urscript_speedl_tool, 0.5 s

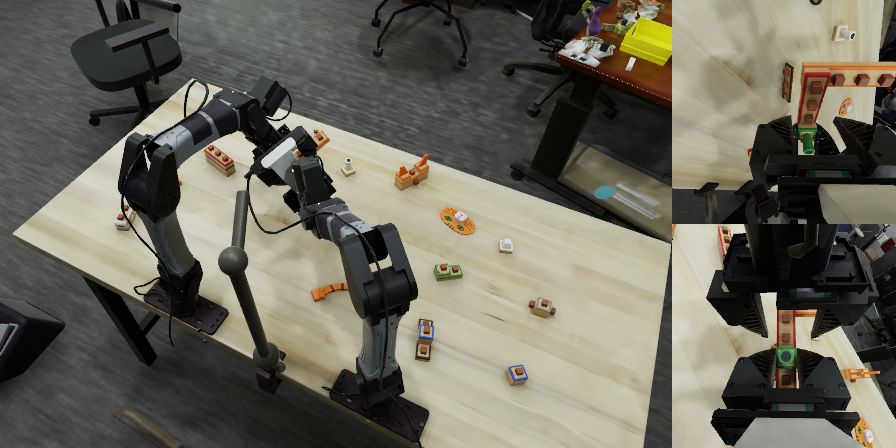R -72 907 866, -17 51 85, 77 -47 43, 31. L -90 894 898, 46 87 16, 77 -48 42, 70. Camera 1064, 0 78 63, 100 0 0

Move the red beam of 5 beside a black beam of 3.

speedl(in_tool([0.000, 0.000, 0.000, 0.00, 0.00, 0.00]), a=5) # right
rq_move(255) # right
speedl(in_tool([0.000, 0.001, 0.018, -0.01, 0.00, -0.02]), a=5) # left
rq_move(65) # left
